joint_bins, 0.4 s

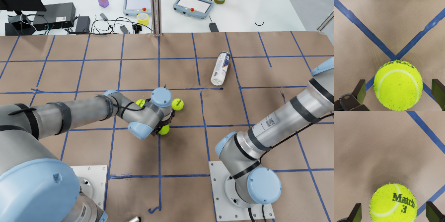R joints 27 -55 87 -123 -89 -108, 430 -912 41, 0 -1 -100, 72 -70 0, 87. L joints -127 -104 -123 -43 90 -83, 295 -23 39, 0 0 -100, 71 -71 0, 87. Camera -27 -24 888, 44 -2 -90, -4 -100 1

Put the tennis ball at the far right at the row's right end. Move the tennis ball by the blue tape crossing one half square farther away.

128 128 129 127 129 128 133 128 127 127 131 128 128 135
